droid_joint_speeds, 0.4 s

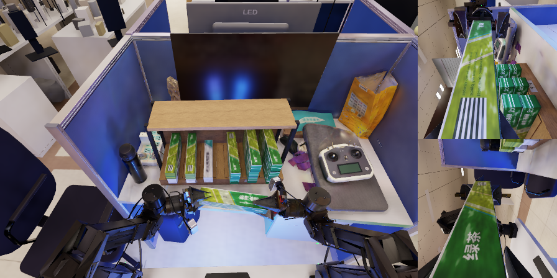R joints 8 75 13 62 -75 86, 204 -98 186, 9 100 -1, 6 -1 -100, 58. L joints -21 80 21 58 56 97, 240 49 188, 18 -98 1, 5 0 -100, 33. Camera -84 36 849, 66 1 -75, -1 -100 -3

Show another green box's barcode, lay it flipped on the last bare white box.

[-0.42, -0.30, -0.27, 0.15, 0.00, 0.18, 0.34, 0.00, 0.00, 0.01, -0.01, 0.00, 0.00, 1.00]
